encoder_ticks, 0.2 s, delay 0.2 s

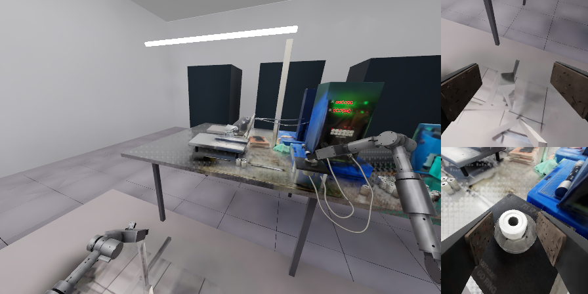R joints 134 -68 -57 -78 45 85 -22, 792 -487 140, 77 28 -57, 34 -94 0, 48. L joints 76 112 -96 -83 7 45 -16, 665 428 -273, 73 -2 -68, 1 -100 4, 78. Torso joints 85. Base. Camera 70 0 445, 94 0 -34, 1 -100 2
3577,1272,1397,1159,2556,3015,1793,48,2910,3318,952,1098,2133,2564,1870,78,85,0,0,2048

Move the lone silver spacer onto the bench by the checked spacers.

3573,1274,1403,1144,2562,3026,1796,48,2910,3318,952,1098,2133,2564,1870,78,85,0,0,2048
